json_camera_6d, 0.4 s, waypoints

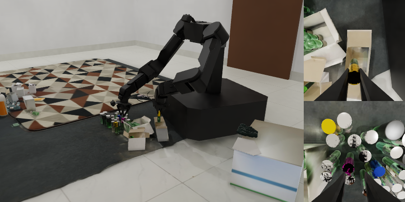R -206 95 2011, -13 96 25, -63 -28 73, 33. L 47 72 1848, -8 77 63, 98 -4 17, 18. Camera 879, 0 -94 -34
{"right": {"position": [-0.206, 0.095, 2.011], "rotation": [-0.766, 0.061, -0.640, -0.629, -0.276, 0.727], "gripper": 0.033}, "left": {"position": [0.047, 0.072, 1.848], "rotation": [-0.158, -0.636, 0.756, 0.984, -0.041, 0.171], "gripper": 0.018}}

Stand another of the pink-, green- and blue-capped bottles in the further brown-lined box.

{"right": {"position": [-0.203, 0.098, 1.998], "rotation": [-0.757, 0.062, -0.650, -0.640, -0.267, 0.720], "gripper": 0.034}, "left": {"position": [0.053, 0.075, 1.853], "rotation": [-0.160, -0.635, 0.756, 0.985, -0.052, 0.165], "gripper": 0.006}}
